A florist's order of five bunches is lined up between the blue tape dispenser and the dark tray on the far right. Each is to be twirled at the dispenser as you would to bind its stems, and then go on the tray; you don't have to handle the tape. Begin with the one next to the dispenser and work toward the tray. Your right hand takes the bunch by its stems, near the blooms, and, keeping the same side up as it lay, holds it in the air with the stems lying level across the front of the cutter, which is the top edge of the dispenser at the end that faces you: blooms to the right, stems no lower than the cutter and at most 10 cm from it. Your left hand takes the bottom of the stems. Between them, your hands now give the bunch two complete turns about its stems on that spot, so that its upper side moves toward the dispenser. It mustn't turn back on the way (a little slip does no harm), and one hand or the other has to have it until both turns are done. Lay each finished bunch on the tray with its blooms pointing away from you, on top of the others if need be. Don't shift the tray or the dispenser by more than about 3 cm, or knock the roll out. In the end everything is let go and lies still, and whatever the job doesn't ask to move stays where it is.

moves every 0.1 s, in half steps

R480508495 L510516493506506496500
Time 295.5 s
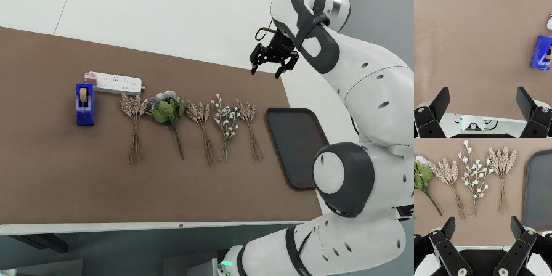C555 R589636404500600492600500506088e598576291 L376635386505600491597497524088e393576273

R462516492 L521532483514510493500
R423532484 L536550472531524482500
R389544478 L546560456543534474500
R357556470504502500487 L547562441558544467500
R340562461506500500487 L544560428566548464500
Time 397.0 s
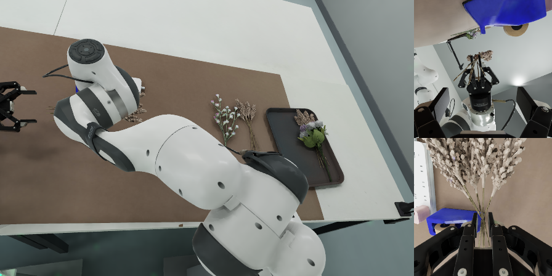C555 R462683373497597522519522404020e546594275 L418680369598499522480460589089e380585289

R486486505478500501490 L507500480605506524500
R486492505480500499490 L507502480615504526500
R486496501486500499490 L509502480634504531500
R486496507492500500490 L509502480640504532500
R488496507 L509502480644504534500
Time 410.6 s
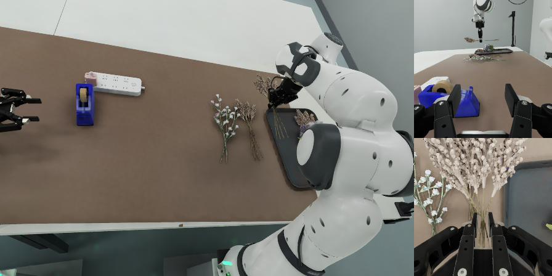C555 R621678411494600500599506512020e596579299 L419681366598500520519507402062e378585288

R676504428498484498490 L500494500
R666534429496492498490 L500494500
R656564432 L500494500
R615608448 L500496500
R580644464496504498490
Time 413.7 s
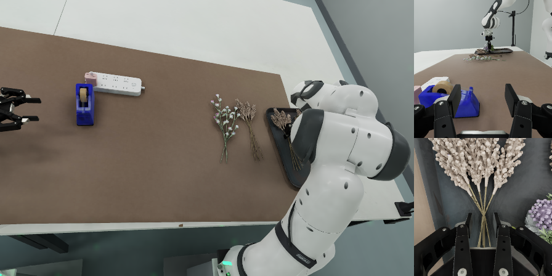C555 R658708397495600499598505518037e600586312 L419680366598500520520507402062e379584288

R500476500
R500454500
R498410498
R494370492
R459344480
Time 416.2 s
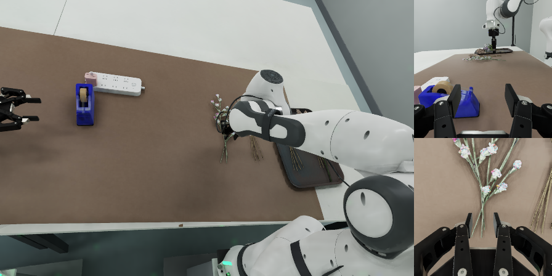C555 R580697377501600500600499508037e606573277 L419680366598500520519507402062e379584288

R492508496
R494506496
R496502498
hold
hold
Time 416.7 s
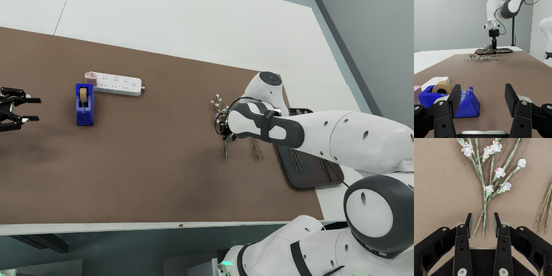C555 R579698376500600501600500509037e606573277 L419680366598500520519507402062e379584288

hold
hold
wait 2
R500516500
R500532500
R502552500
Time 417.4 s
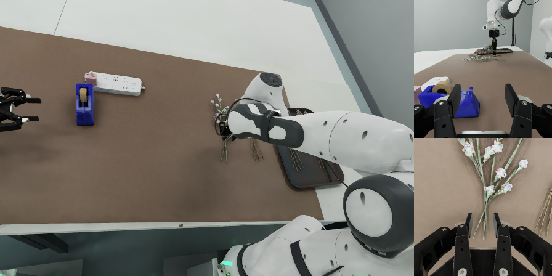C555 R579700376499600501600501509037e605573278 L419680366598500520519507402062e379584288

R502568500
R502566502
R502558502
R502542504
R502530504
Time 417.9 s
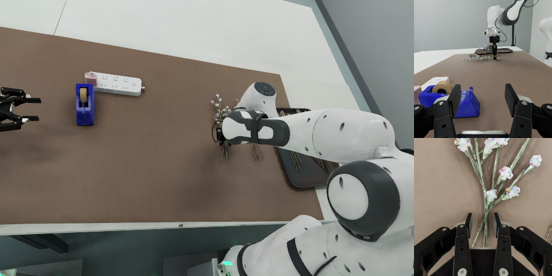C555 R579709376500600501600500509037e601574283 L419680366598500520519507402062e379584288

R502518502
R500512502
R500508502
R500506500
R500506500
R500506500
R500506500
R500506502
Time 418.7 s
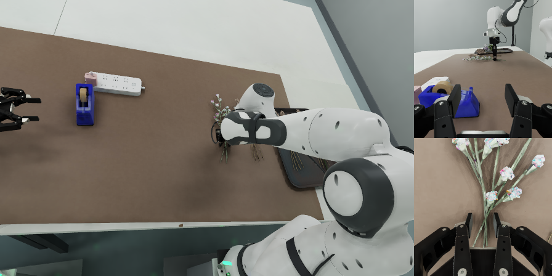C555 R579711376500600501600500509037e600574284 L419680366598500520519507402062e379584288

R500504502
hold
hold
hold
hold
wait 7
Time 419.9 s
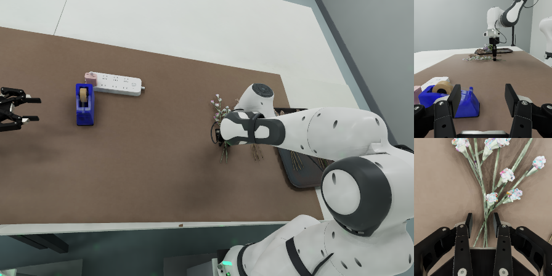C555 R579711377500600501600500509037e599574285 L419680366598500520519507402062e379584288

R500498498498502500463
R500498498498502500463
R500498498498502500463
R502498498498500500478
R502500496498500500493
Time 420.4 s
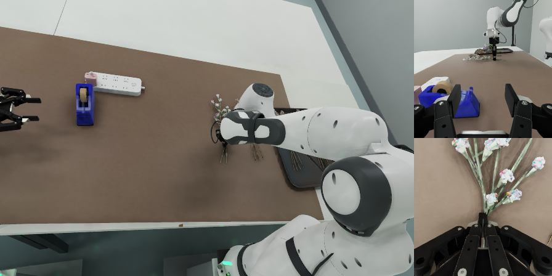C555 R579711377500600501600500509004e599574285 L419680366598500520519507402062e379584288

hold
R500482498
R500464498
R500428498
R500396496
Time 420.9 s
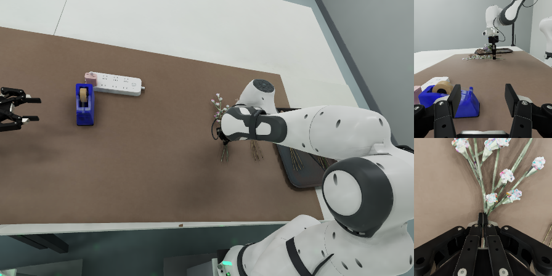C555 R579707377500600498600500509004e600574283 L419680366598500520519507402062e379584288

R486356495504502500497
R474328491506506500497
R428342490508518500497
R392370488508530498497
R360424490508546496497
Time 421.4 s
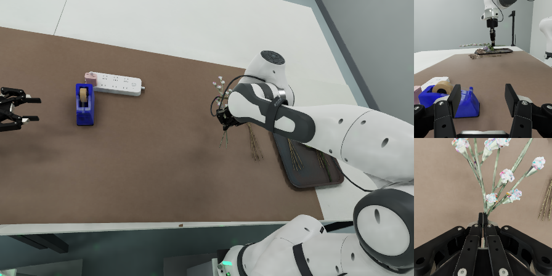C555 R567681377497600499600503501004e607572273 L419680366598500520519507402062e379584288

R340466493504558496497
R330494497504570498497
R329508505502578498497
R327512513502586498497
R325512518504590500497
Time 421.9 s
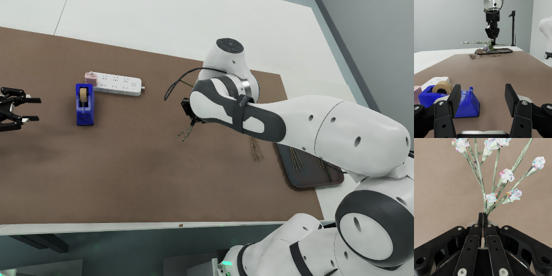C555 R538678374497600501593503462004e599572276 L419680366598500520519507402062e379584288

R323512522504592500497
R321510522506592502497
R319510522506590502497
R319508522506588502497
R319508520504580502497
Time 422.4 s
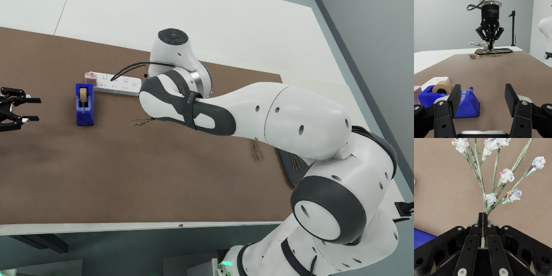C555 R501679374498600505553505416003e580578287 L419680366598500520519507402062e379584288

R319506518504574502497
R319506512502562502497
R317506508502552500497
R327504505502536500497
R338504503502522500497e399588551
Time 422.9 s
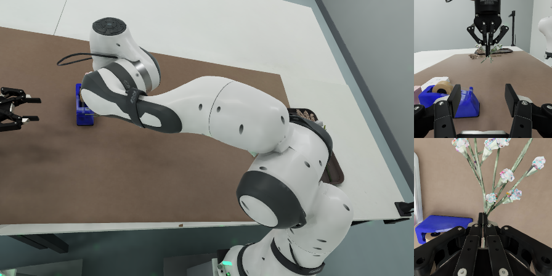C555 R468680372498600506525506403003e561588294 L419680366598500520519507402062e379584288

R368504505502514500497e419578544
R397502508502510500497
R443500521504510498497
R475496527504508498497
R493494526504508498497
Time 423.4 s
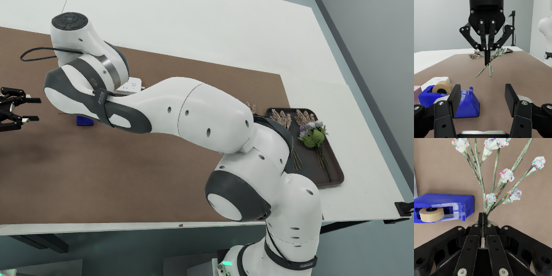C555 R451681370498600504523505403003e551598298 L419680366598500520519507402062e379584288

R501494522504508498497
R505494520504508498497
R505496520506508498497
R505498518506506498497
R503502512
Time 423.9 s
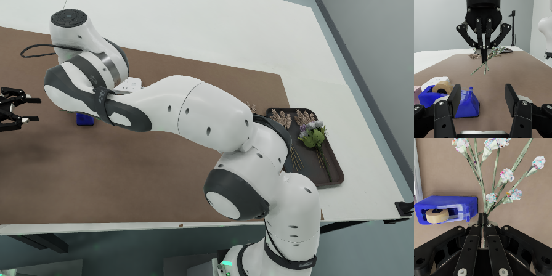C555 R452680372499600506520506402003e550598299 L419680366598500520519507402062e379584288

R500502506
hold
hold
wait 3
L522500503
L544500508
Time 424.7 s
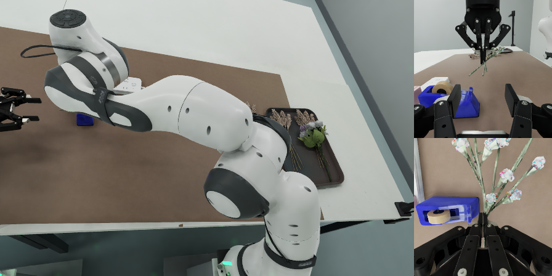C555 R452680372499600507519507402003e550599300 L420680366598500519519507402062e379584288

L573498514
L595500517
L597502515
L590502509
L556502503
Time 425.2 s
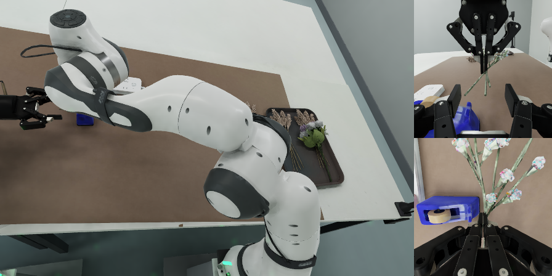C555 R451680372499600507519507402003e550599300 L436680370598499518518507402062e383584290

L526500497
L506500494
L498498494
L498498494
L498498494498496502500
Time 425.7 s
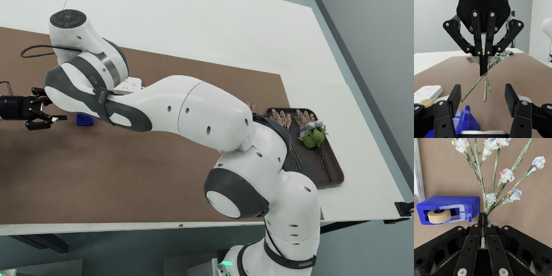C555 R451680372499600507519507402003e550599300 L438680371598499518518507402062e384584290

L498496494500496502460
L500494494500498502460
L500494496502498500460
L500496498502498500460
L500498500500500500473
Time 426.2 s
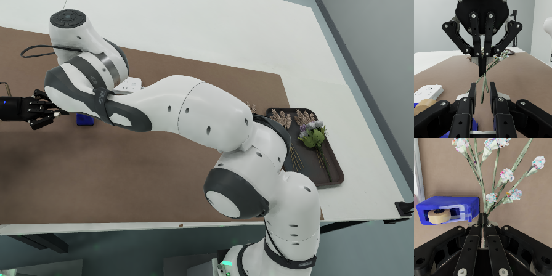C555 R451680372499600507519507402003e550599300 L438680370598500519519507402015e385583288

L500502500500500500479
L500502502500500500493
hold
hold
R502500498500500500537
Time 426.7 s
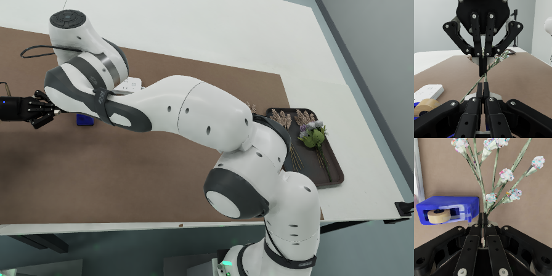C555 R451680372499600507519507402004e550599299 L438680370598500520520507402004e385583288

R502500498500500500537
R502500500500500500537 L500502500476502495497
R502498500500500500525 L500502500453502489497
R502498500504500502514 L500502500413502481497
R502498500508500502500 L500502500383502476497
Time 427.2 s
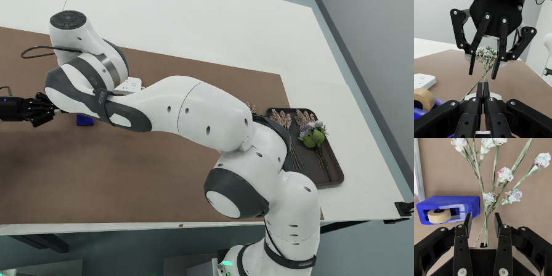C555 R451681372499600507519507402041e550599299 L438680370598500520520486403004e385583288

R504500500514500503500 L500502500365502473497
R506498496520500503500 L500502500357502472497
R508494492526502503500 L500502500355502472497
R513492491530502506500 L500502500353502472497
R515492489530502506500 L500502500351502472497
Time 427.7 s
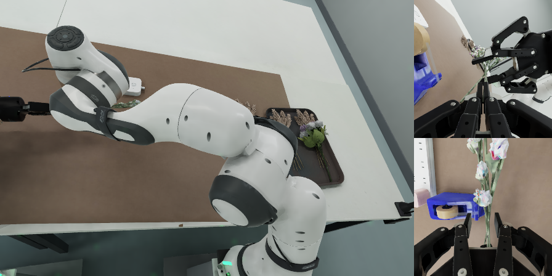C555 R449682374495597523520524405041e552595295 L438680370598499520507408461004e385583288

R517492489530502506500 L500502500355502472497
R519494491520504503500 L500502500395502480497
R518494493522504505500 L500502500395502480497
R516492499524504505500 L500502500383502478497
R514492499530504506500 L500502500365502475497
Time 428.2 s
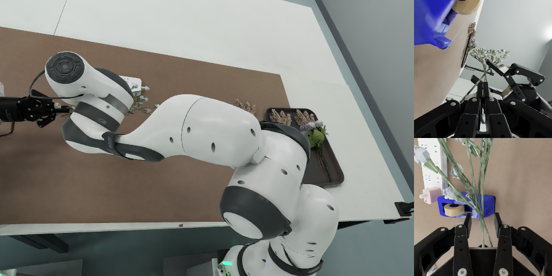C555 R450682374492591540519541411041e555591290 L438680370598499520491408539004e385583288

R514494497530502506500 L500502500359502472497
R512494495530502508500 L500502500355504472497
R512492495530502508500e507482454 L500502498353504472497
R514490499530504508500e486490425 L500502498353504472497
R514488499532504508500 L500502498353504472497
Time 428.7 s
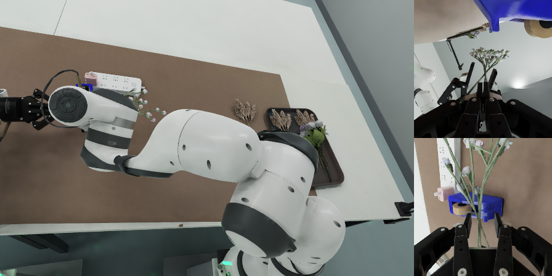C555 R451682374488581557518558421041e554589282 L438680370598499521480481596004e385583288

R508488498532504508500 L500502498351504472497
R500492498532504508500e437538364 L500502498351504470497
R492496502528504508500e436548382 L500502498355504472497
R488494507522504505500 L500502498395504478497
R485494513518504505500 L500500498395504478497
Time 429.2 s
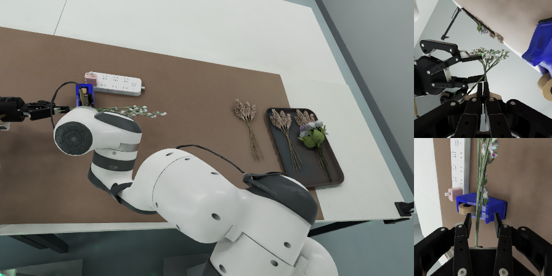C555 R453682372486571569516570431041e548592263 L438680370598500521484564575004e385583288

R487494517512504505500 L500500498383504476497
R491490516506504504500e472530466 L500500498365504473497
R491490512504504504500e476528467 L500500498357504470497
R490488505 L502500498355504470497
R488492501 L502500498354504468497
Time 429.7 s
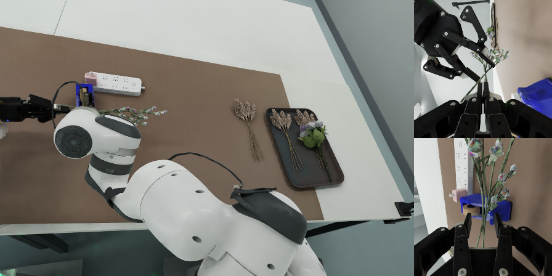C555 R452682374486569571513573433041e544596258 L438680370598500521500600498004e385583288

R490496501 L502500498354504468497
R494496506e481524473 L500500500373504473497
R496494506e481526473 L500500500393502476497
R498496506 L500498500431502484497
R498500500 L502498500462502490497
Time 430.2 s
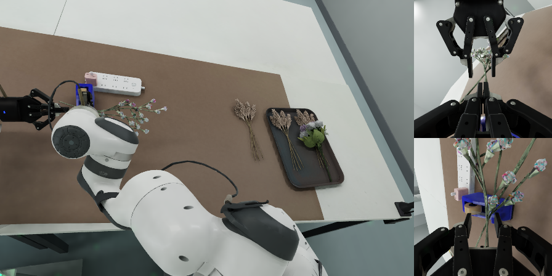C555 R451681374486568572514573434041e541599254 L438680370598501520513574434004e385583288

L502498500482502495497
Re495510490 L502498500492502496497
Re496506492 L502498500496502498497
hold
hold
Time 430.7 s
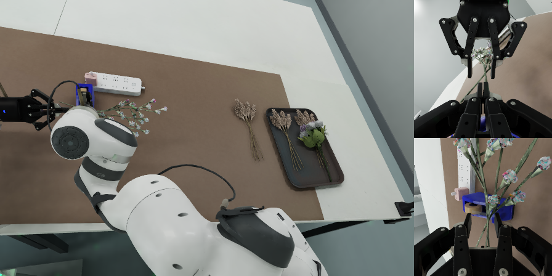C555 R451681374486568572513574434041e540601253 L438680370598501520514570430004e385583288

hold
R502502498498500500460
R502502500498500500460 L498500504498500498497
R502502500498500500460 L498500504
R502502500498500500475e496508492 L498500504
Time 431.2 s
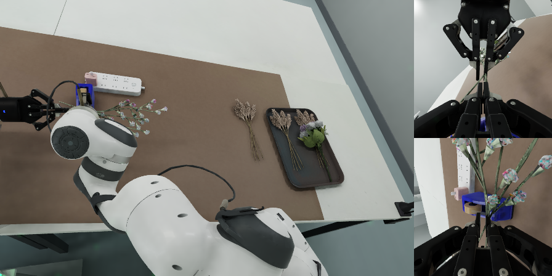C555 R451681374486568572513573433007e540601252 L438680369598500519514569429004e386583288

R502502500498500500489e496508492 L500502504
L500504502
L500504502
L500504502
L500504502
L500504502
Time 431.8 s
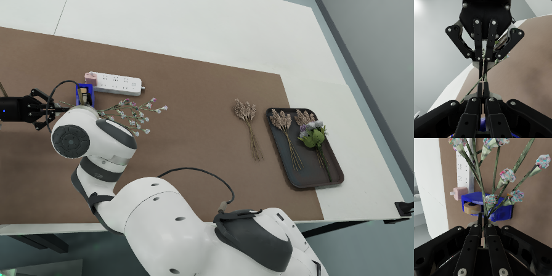C555 R451681374486569571513573433004e540602252 L438680370598500520514569429004e386583288

L500504502
L498504502
L498504502
hold
hold
